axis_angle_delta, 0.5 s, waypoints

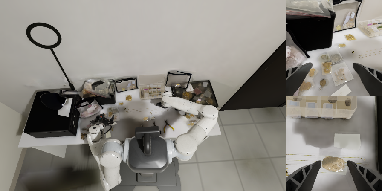R 444 -178 49, 26 2 -96, 5 -100 0, 53. L 354 302 129, 78 -22 -58, -26 -97 1, 82. Camera -174 21 1326, 51 -2 -86, -6 -100 -2

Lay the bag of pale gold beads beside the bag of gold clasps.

right position: -7.4 3.5 -1.8; rotation: 0.04 0.18 0.98 2.1; gripper: 4.2
